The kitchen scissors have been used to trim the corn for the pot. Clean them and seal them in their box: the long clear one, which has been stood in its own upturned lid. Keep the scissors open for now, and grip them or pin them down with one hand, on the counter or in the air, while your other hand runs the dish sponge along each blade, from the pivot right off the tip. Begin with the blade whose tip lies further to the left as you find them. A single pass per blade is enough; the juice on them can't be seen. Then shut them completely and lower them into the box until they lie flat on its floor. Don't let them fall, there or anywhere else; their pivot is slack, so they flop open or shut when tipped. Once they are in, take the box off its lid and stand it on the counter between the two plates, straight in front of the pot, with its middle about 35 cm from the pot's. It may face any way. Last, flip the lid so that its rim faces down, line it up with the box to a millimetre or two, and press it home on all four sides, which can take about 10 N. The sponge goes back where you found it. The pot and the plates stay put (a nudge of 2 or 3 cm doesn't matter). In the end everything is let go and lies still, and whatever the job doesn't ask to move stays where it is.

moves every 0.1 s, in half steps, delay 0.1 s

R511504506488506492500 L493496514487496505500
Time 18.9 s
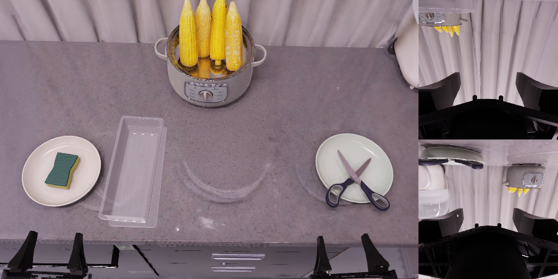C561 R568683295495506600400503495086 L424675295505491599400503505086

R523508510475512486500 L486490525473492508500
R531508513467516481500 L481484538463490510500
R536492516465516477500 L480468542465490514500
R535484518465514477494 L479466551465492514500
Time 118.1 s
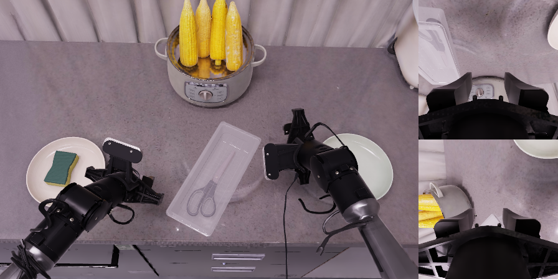C561 R546679351489574566514567427050 L462680327522579557407500537050

hold
hold
hold
hold
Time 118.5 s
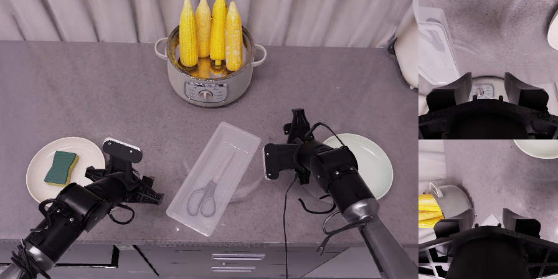C561 R546679351489574566514567427050 L462680327522579557407500537050

hold
hold
hold
hold
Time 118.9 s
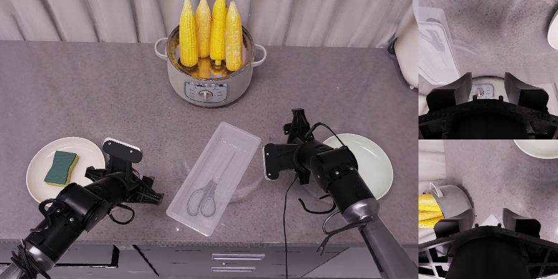C561 R546679351489574566514567427050 L462680327522579557407500537050

done
